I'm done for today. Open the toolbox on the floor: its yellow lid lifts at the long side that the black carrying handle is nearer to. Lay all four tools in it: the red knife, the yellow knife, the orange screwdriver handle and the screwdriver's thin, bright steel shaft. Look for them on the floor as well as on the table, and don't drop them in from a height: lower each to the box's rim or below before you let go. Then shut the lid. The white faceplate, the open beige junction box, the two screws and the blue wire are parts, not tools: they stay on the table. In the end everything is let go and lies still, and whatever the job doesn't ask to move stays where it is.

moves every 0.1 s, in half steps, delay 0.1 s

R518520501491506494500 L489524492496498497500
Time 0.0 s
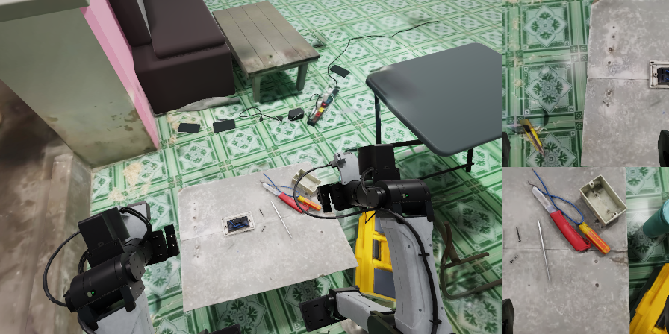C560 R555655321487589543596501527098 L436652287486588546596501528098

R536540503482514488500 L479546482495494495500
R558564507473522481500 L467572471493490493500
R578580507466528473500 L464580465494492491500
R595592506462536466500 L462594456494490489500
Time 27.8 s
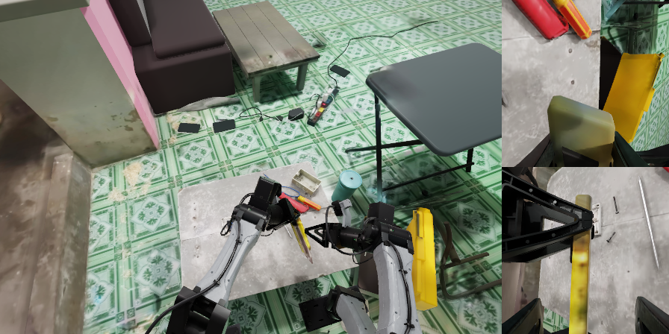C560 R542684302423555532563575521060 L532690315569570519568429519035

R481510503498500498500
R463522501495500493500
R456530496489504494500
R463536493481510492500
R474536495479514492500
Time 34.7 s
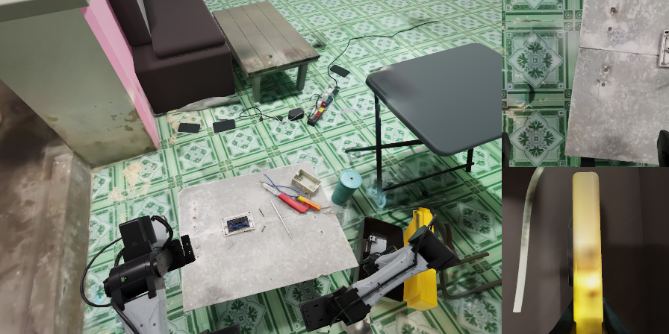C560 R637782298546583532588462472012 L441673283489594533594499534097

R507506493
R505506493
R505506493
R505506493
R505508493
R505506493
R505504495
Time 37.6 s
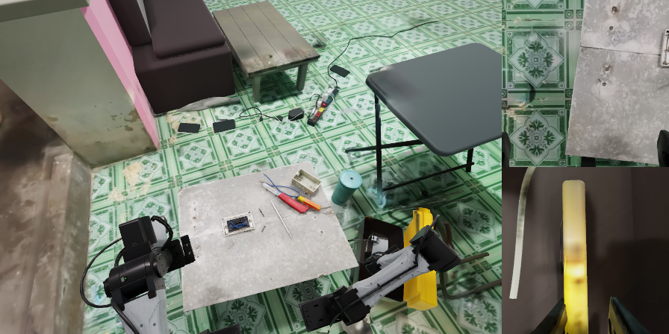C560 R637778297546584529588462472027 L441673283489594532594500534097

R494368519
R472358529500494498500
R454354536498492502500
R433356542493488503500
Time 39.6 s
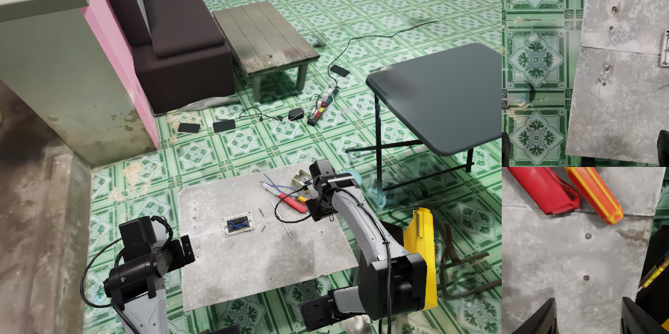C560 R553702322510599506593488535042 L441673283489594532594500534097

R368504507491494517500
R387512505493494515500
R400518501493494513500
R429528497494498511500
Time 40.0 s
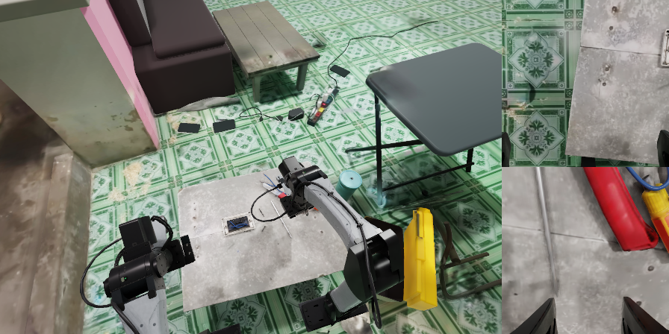C560 R534705324505600501591495542043 L441673283489594532594500534097

R447534500498500510500
R468522496498502508500
R482514486495502503500
R490510480493502503500
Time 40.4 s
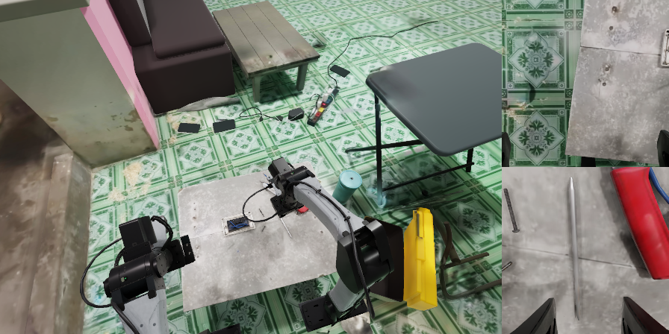C560 R528708326501600503590498543043 L441673283489594532594500534097

R489510482494500501500
R489510482494500501500
R489510482494500501500
R489508482494500501500
R491508482494500501500
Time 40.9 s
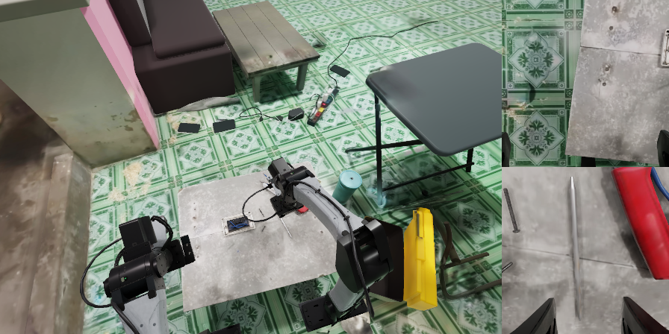C560 R527709326501600502590498543043 L441673283489594532594500534097

R491508482
R489506482
R491506482
R491506482
R489506482
R489506482
R491506482
R489530484
R485554483494498501500
R488570479492496500500
R491570474490496500500
R493558474492498500500
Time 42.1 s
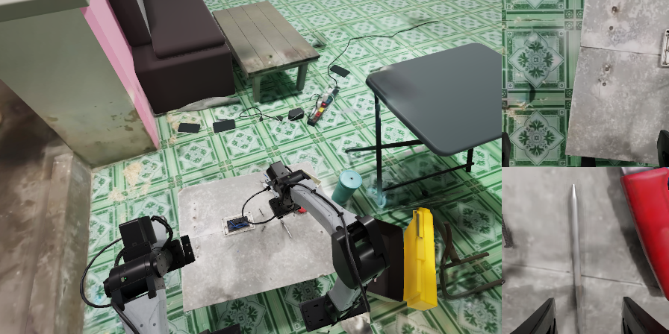C560 R526716327500600503590498543043 L441673283489594532594500534097

R492550476494498501500
R492542476494498501500
R492538476492498500500
R494532477492498500500
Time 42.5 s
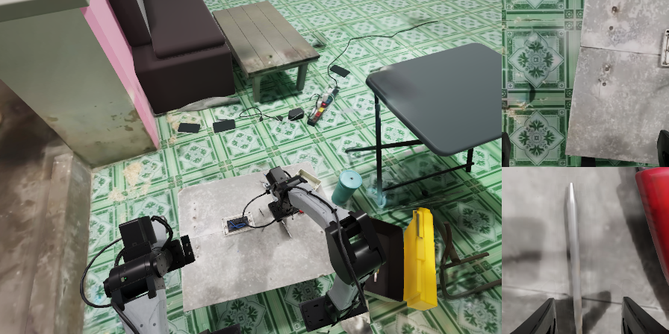C560 R526723327500600503590499543043 L441673283489594532594500534097

R492528476492498500500
R492526476494498501500
R492524478494498501500
R494520477494498501500
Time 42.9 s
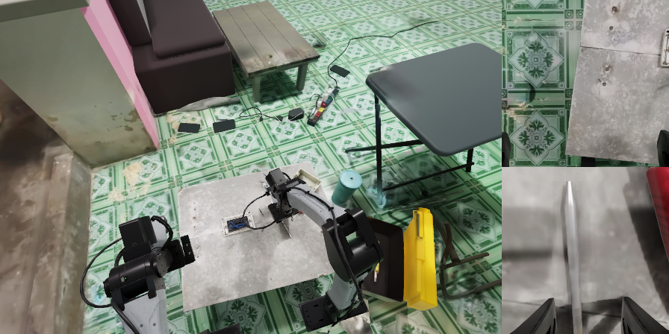C560 R526726327500600502590499543043 L441673283489594532594500534097

R494520477494498501500
R492520476494498501500
R494520477494498501500
R494520477494498501460
R494520477494498501460
R499518473493498497480
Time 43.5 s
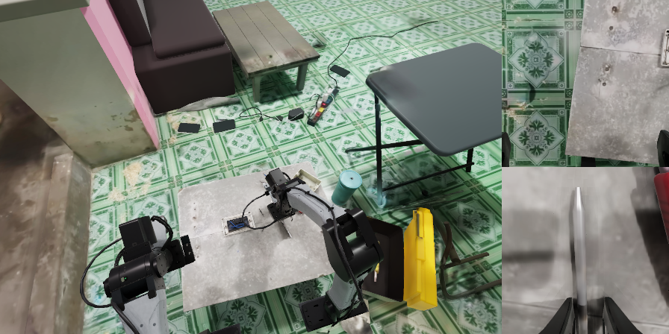C560 R525726327498600503590500543013 L441673283489594532594500534097

R499518471491498496495
R499518471493498497495
R499518473493498497495
R501498472491498496495
R499478471491498496495
R499448475492498498495
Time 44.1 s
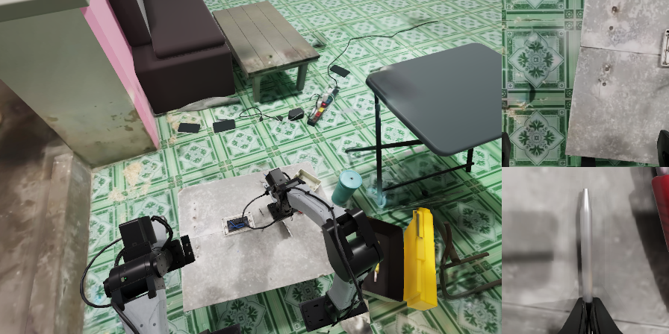C560 R526726327499600502590500543006 L441673283489594532594500534097

R495424485
R485394501507498505495
R482370511513498509495
R482398511513498509495
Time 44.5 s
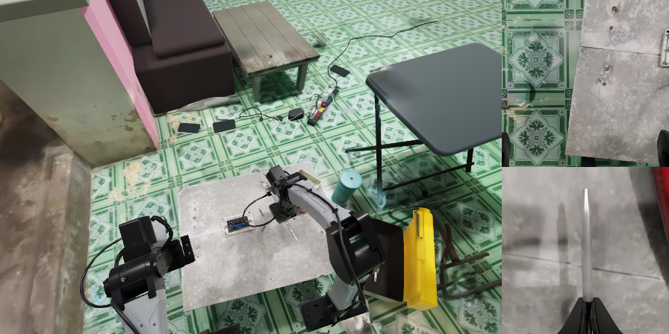C560 R528717323503600495590500543006 L441673283489594532594500534097

R482438509511498506495
R486472499505498505495
R489480494
R489480494
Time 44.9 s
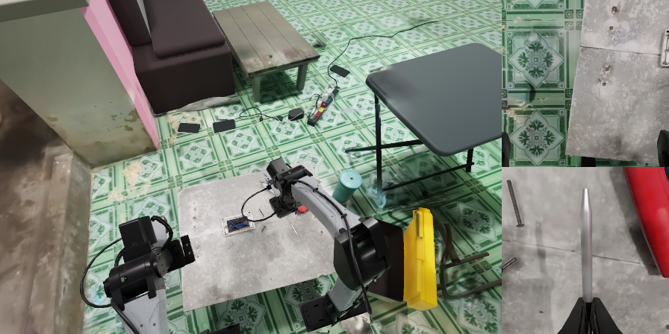C560 R527710325501600498590500543006 L441673283489594532594500534097

R489480494
R489480494
R489480494
R489480494
R489480496
R492482498
R494488501
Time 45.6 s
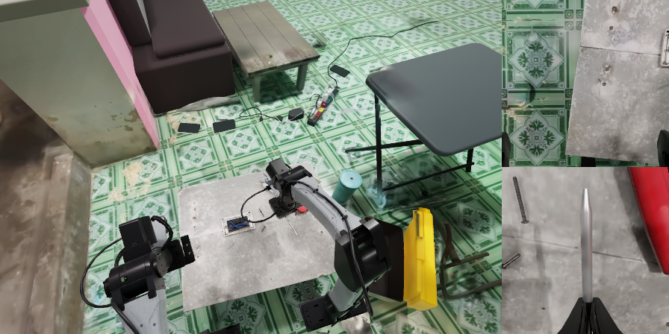C560 R526708324501600499590500544006 L441673283489594532594500534097

R496492501
R496492501
R496492501
R496492501
R496494501
R496494501
R496494501
R496494499
R496494499
R496494499
R496494499
R496494499
R498494500
R498494500
R498496502
R498498502
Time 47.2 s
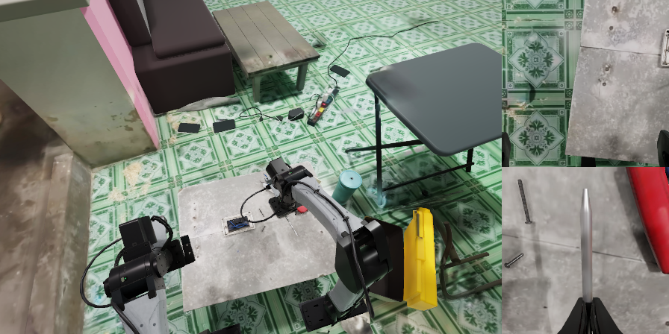C560 R526707324500600500590500544006 L441673283489594532594500534098

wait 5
R519484497500504498495
R538470495500506498495
R568466495501512496495
R592470497503516494495
R617480494502518492495
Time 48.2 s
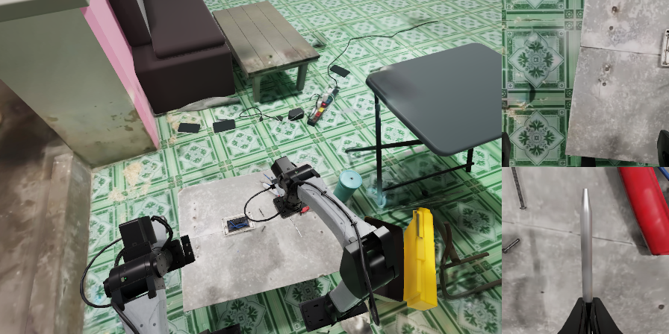C560 R531703323500600499591500541006 L441673283489594532594500534098

R634492483498518489495
R652504470493518484495
R661508466489518482495
R671518459489520482495
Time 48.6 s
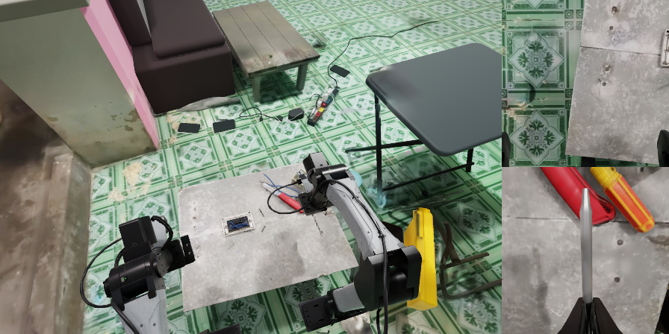C560 R551697322502600502596498527006 L441673283489594532594500534098

R675526456490520480495
R673546448488522479495
R665562448488520479495
R654584442483522481495
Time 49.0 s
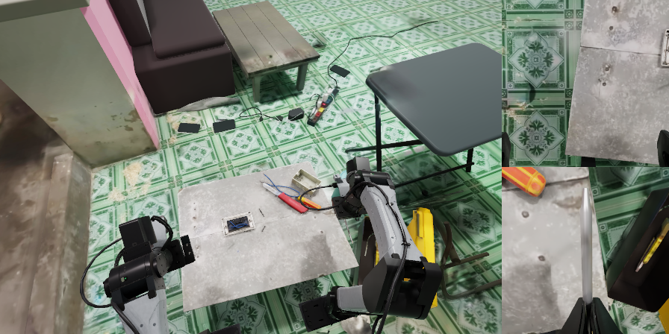C560 R579700318509600500599491509006 L441673283489594532594500534098

R647598436481522480495
R636616430481522482495
R625632422476522485495
R614638416476524487495
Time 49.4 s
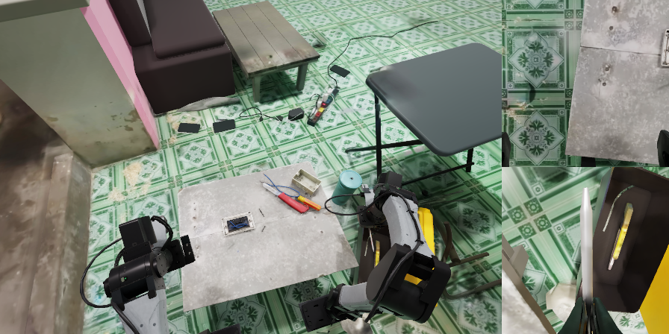C560 R603712314520598500598481492006 L441673283489594532594500534098

R608640415476524489495
R601642411478524490495
R595646410479524492495
R574648412478520496495
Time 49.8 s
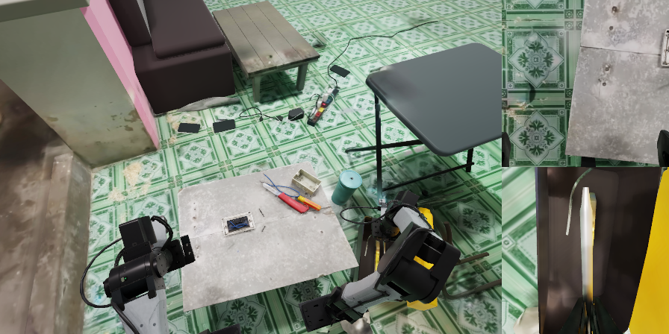C560 R624732307528596496593472477006 L441673283489594532594500534098

R555650417480518498495
R524646427479510502495
R505644432480506506495
R489632439482502509495
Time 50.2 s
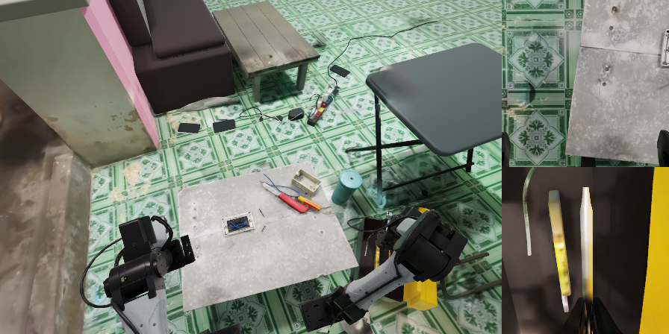C560 R637753302533594492589466468006 L441673283489594532594500534098

R483624442482502509495
R482606448484500507495
R483594452484500507495
R488576457487502506495
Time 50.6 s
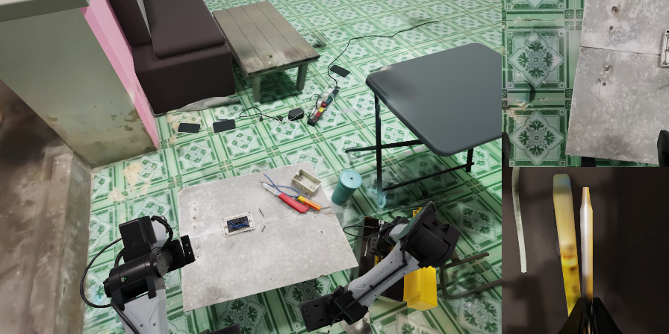C560 R636770299531594489589467469006 L441673283489594532594500534098

R493566462489502504495
R497546465489502502495
R495532464489502502495
R492524466489502502495
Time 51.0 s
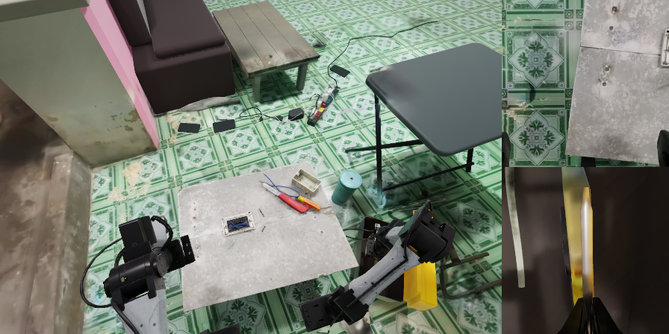C560 R636777298530595489590468470006 L441673283489594532594500534098

R491524464489502502495
R489524463489502502495
R489524463489502504495
R487524463489502504495
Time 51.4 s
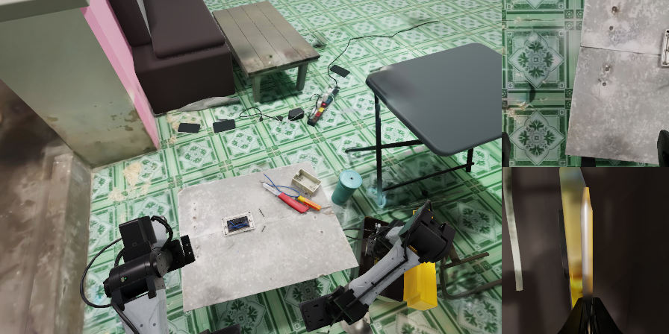C560 R637777298531594489589467470006 L441673283489594532594500534098

R487524463489502504495
R487524463489502504495
R487524461489502504495
R487524463489502504495
R485524462489502504495
R484524464491502506495
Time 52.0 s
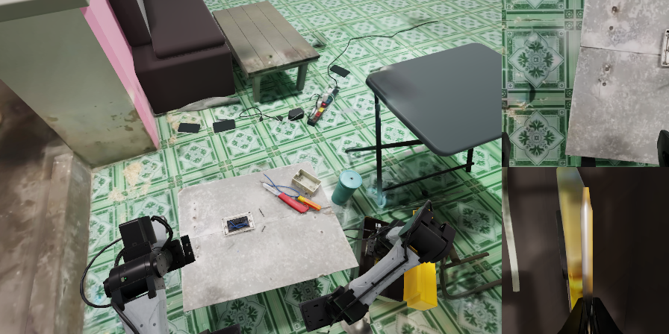C560 R637777298532594489589466470006 L441673283489594532594500534098

R500500500500500500495
hold
hold
R499502496
R499502496
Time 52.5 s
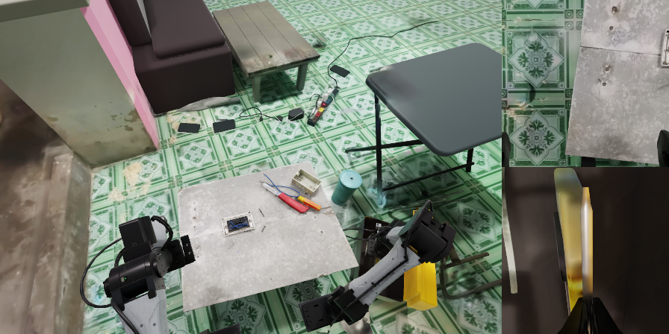C560 R638777299532594489589466470006 L441673283489594532594500534098

R499502496
R499502496500500500516
R497502495500500502516
R494480497500500502512
R490460498
R493428503
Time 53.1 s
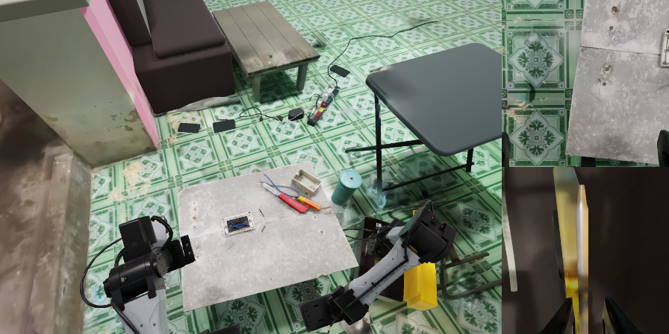C560 R638776298531594488589466470020 L441673283489594532594500534098

R497404506
R489392506
R480386506500498500500
R451386523499486506500
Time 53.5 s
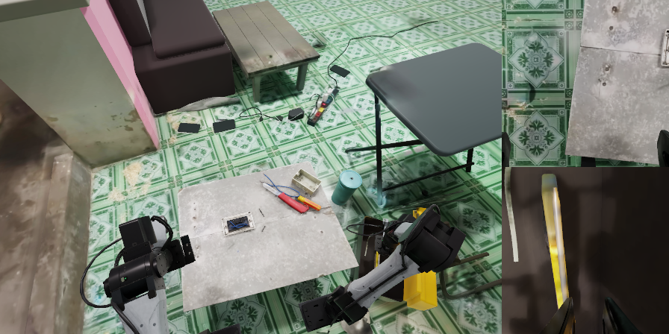C560 R638760299531594488590467471020 L441673283489594532594500534098

R427386539496474509500
R402398556497458514500
R391408571499448518500
R389410579500440522509
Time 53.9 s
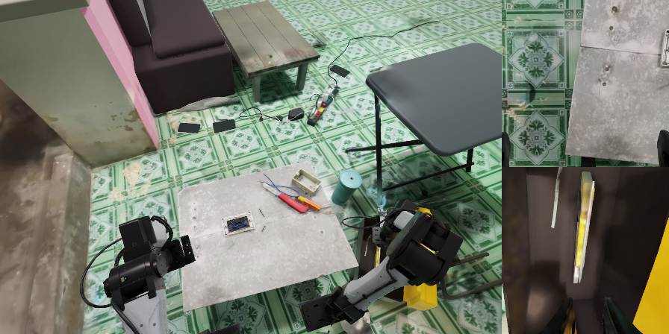C560 R625741304526596487595472487020 L441673283489594532594500534098

R390406583501434525509
R392402583507432526509
R391400581509428526505
R385402578511426529507
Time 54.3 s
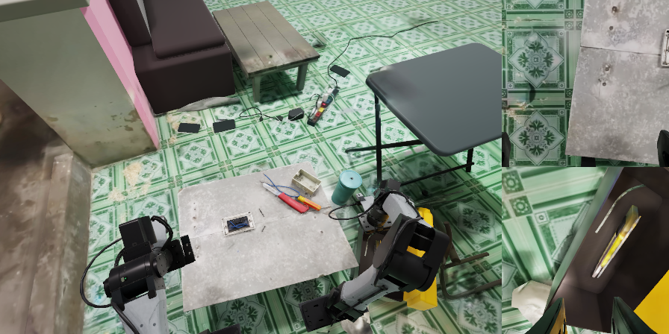C560 R607726315516598491597486520032 L441673283489594532594500534098

R379404577513426529505
R373416569515426529507
R368426560515428527505
R371444547516434523505
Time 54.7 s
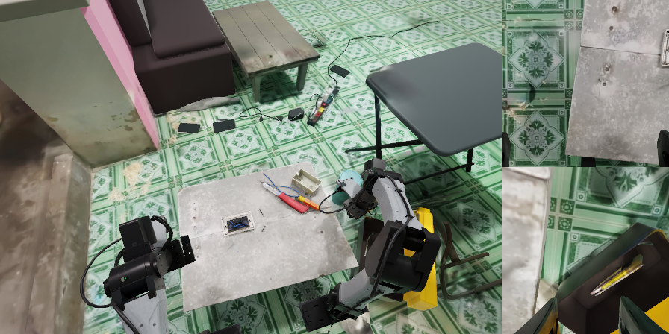C560 R588711327504600498583498555041 L441673283489594532594500534098

R375456537516442521500
R389478526513452519500
R402494520511458516500
R430516513508470512500
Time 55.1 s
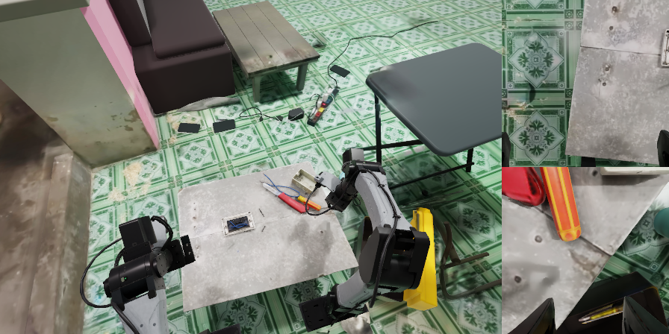C560 R570706333494600504564500577045 L441673283489594532594500534098

R452534507506480509500
R473534493498488508500
R481528482493492505500
R487520485495494505500
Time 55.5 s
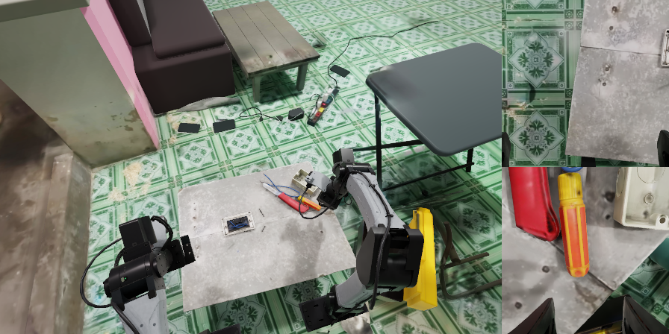C560 R564708336491599509556498583045 L441673283489594532594500534098

R487520485495496505500
R489518486493496503500
R489516486493496503500
R489516486495496503500
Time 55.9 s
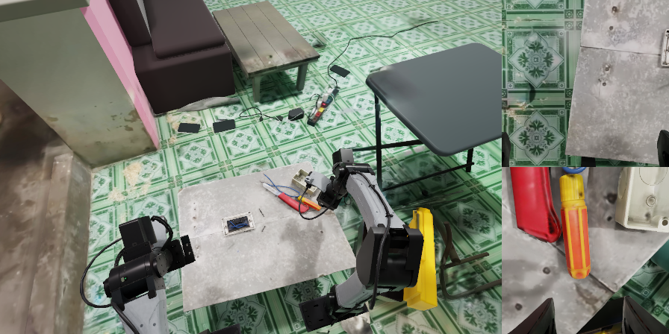C560 R563708336490599509556498583045 L441673283489594532594500534098

R489516486495496503500
R489516486493496503500
R489516486493496503500
R489516486495496503500
R489516486495496503500
R489516486495496503500
R489516486495496503500
R489514486495496503500
R490510490495496503500
R493506495
R495504495
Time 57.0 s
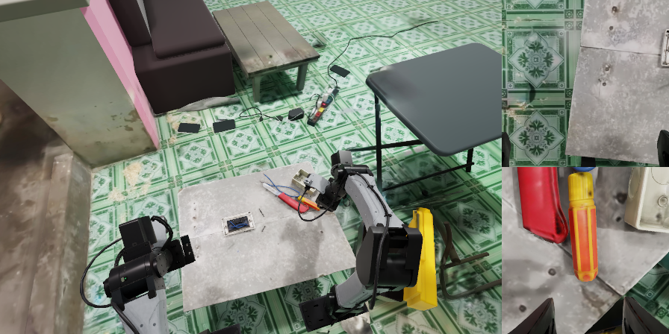C560 R563710335490599508555499584045 L441673283489594532594500534098

R497504495
R497504495
R497504495
R497504495
R497504495
R497504495
R497504495
R499504496
R499504496
R498504498
R498528498
R498550500
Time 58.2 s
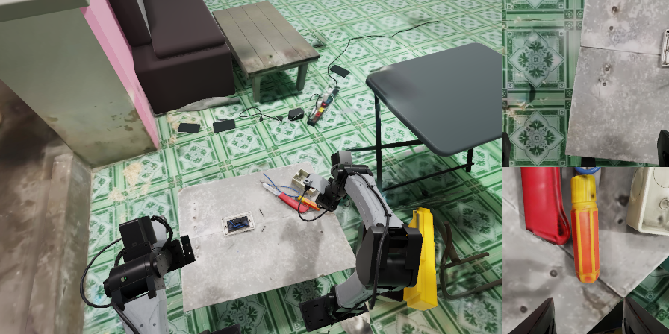C560 R562710335489599508554500584045 L441673283489594532594500534098

R496564497
R497568495
R497560495
R498554498
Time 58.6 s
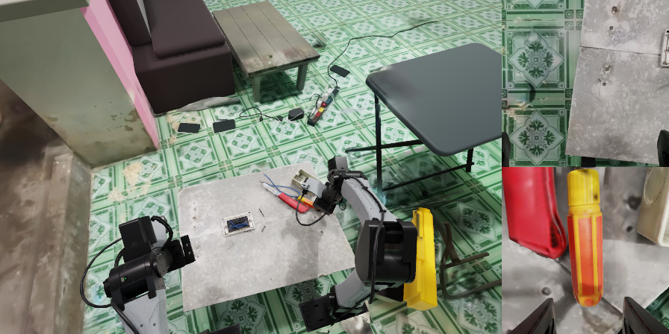C560 R562718335489599508554499584045 L441673283489594532594500534098

R498544498
R498538498
R498534498
R498536498
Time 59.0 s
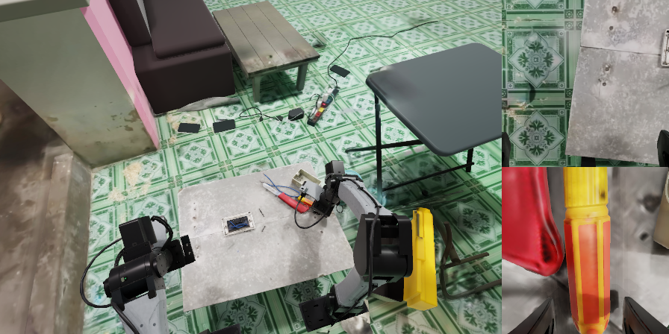C560 R562725335489599508554499584045 L441673283489594532594500534098

R498528498
R499520496
R499520496496502499460
R499520496496502499460
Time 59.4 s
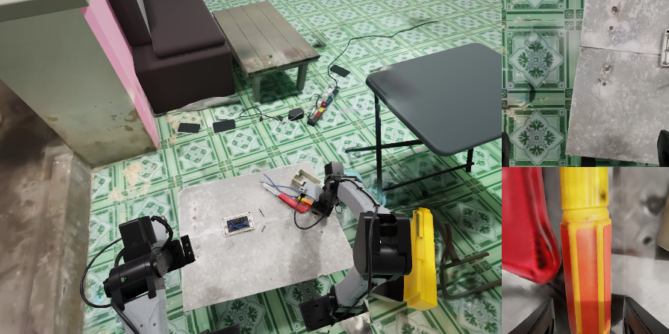C560 R561726335488599508553500585034 L441673283489594532594500534098

R504518499496502497477
R507518495496504497477
R507518497496504497477
R516516491496504497490
R525512486496504497490
R532510480494502497490
R539506475494502497490
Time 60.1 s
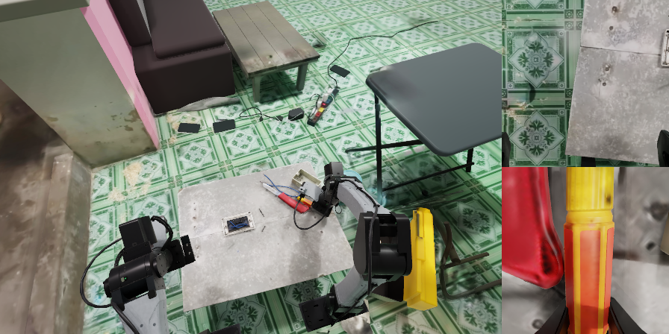C560 R561726335487599508553500585023 L441673283489594532594500534098

R546500472495502495490
R550492473497504493490
R545476476497504493490
R540458481499502494490
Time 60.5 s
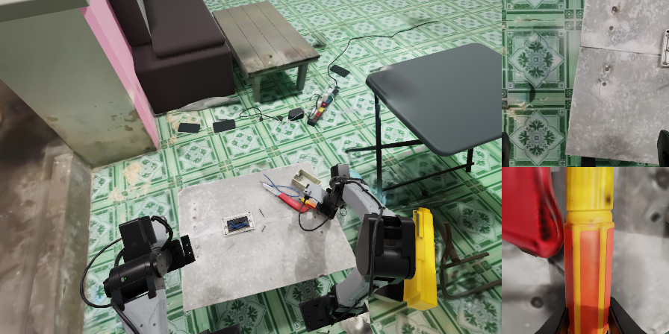C560 R565726332486599506553502585023 L441673283489594532594500534098

R532432494503502494490
R529412508507502493490
R526396523514502492490
R525392527516502493490
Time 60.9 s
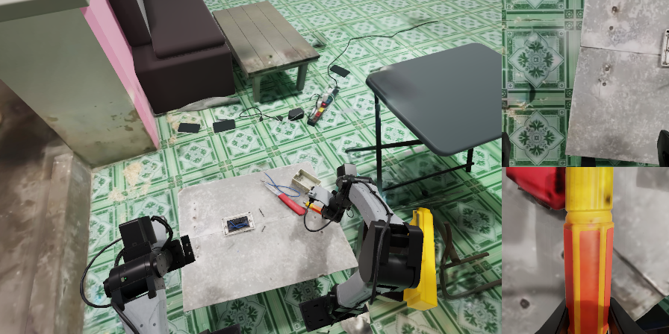C560 R567718326486599500553507585023 L441673283489594532594500534098

R524422525515504495490
R524452525513504494490
R521474518509504496490
R517478516507504495490
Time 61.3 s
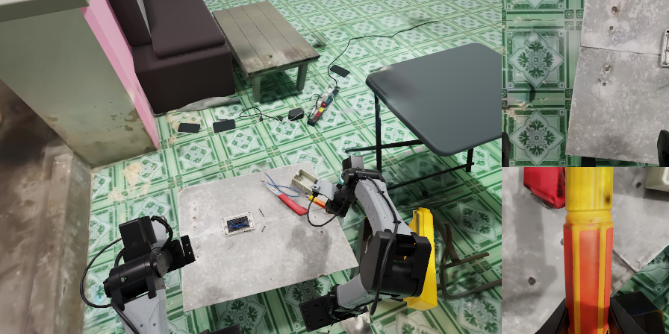C560 R568709328487599503552504585023 L441673283489594532594500534098

R517478516507504495490
R519478516507504495490
R519480516509504496490
R519480516509504496490
R517480516507504495490
R518480514507504495490
R517480516507504495490
R517480516507504495490
R517480516507504495490
R541470510507516493490
R565462502508528491490
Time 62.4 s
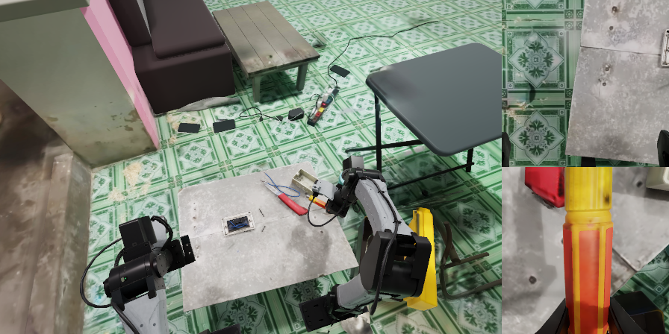C560 R568709328487599503553504585023 L441673283489594532594500534098

R589462491508544489490
R599464482509554485490
R608488470506564481490
R612516458500570480490
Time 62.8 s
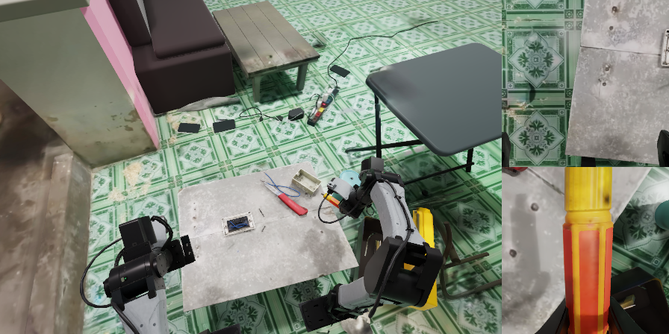C560 R581705326492599508569499573023 L441673283489594532594500534098

R613556442494574477490
R614582434491578472490
R612596428492580468490
R612604424492582466490
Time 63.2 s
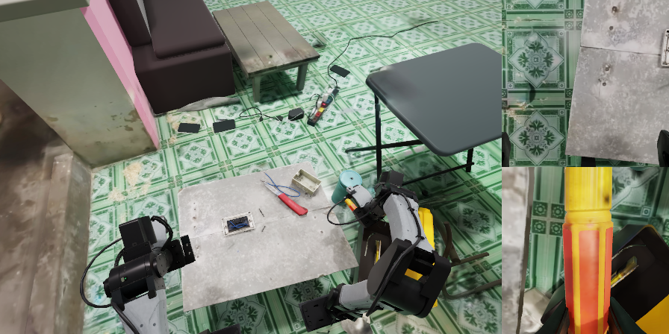C560 R598714320507599510589490544023 L441673283489594532594500534098

R614608416492582468490
R617610408492582470490
R620604405495578473490
R620598405497572473490
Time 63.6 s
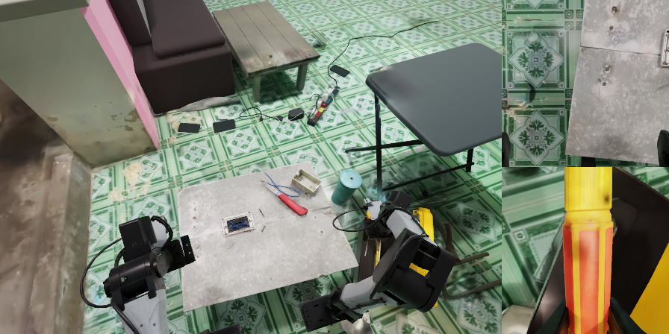C560 R618731311527596506596473506023 L441673283489594532594500534098

R602604414498560479490
R581612420497550485490
R545618435493532493490
R520620447492522498490
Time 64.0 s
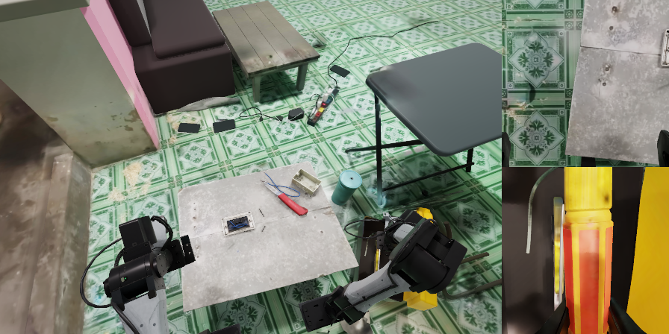C560 R636747301540592501589462477023 L441673283489594532594500534098

R504610460492514500490
R499602465494510501490
R498586467494508501490
R498578469494508501490
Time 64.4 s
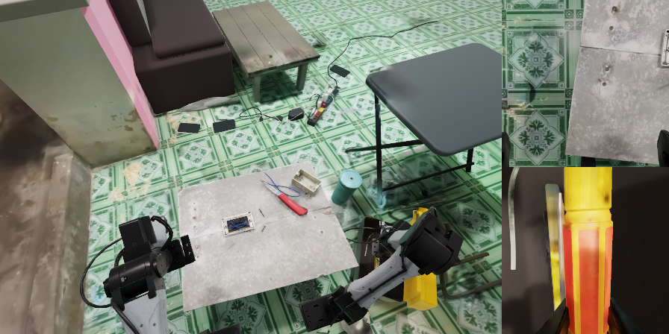C560 R638765298540592499588461473023 L441673283489594532594500534098

R501562474494508501490
R506550481496506499490
R514528489497506495490
R516512491499506496490
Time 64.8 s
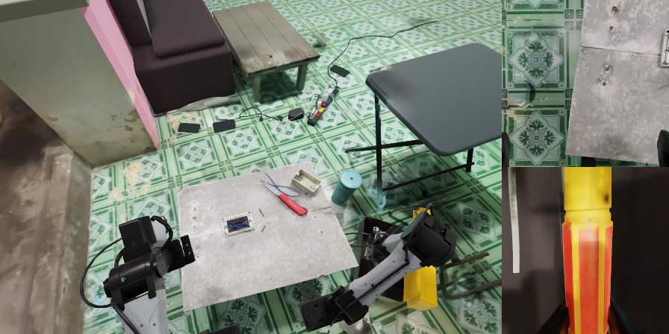C560 R636775296538592497589462473023 L441673283489594532594500534098

R512506490496506497490
R510506488496506497490
R510506488496506497490
R509508487496506497490
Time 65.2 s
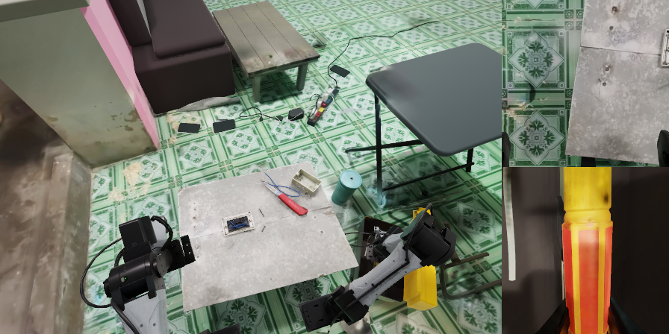C560 R637775296539592497588462473023 L441673283489594532594500534098

R509508487496506497490
R509508487496506497490
R509508487496506497490
R509508487496506497490
R507506487496506497490
R500506488
